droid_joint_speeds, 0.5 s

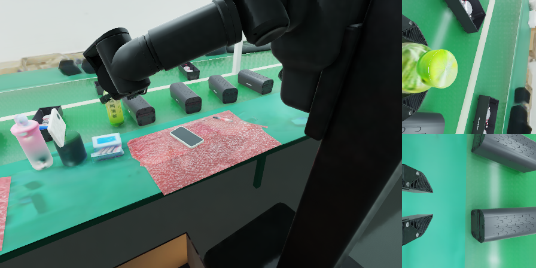R joints -18 -110 50 -145 -116 7 -40, 333 -346 163, 49 -2 -87, -4 -100 0, 34. L joints -52 61 -74 -86 93 1 40, 629 437 121, 80 28 -53, 33 -94 1, 64. Camera -377 595 552, 70 -45 -55, -54 -84 0

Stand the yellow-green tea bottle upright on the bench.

[0.00, 0.00, 0.00, 0.00, 0.00, 0.00, 0.00, 0.68, -0.16, 0.47, 0.13, -0.64, 0.24, 0.25, 0.23, 0.79]
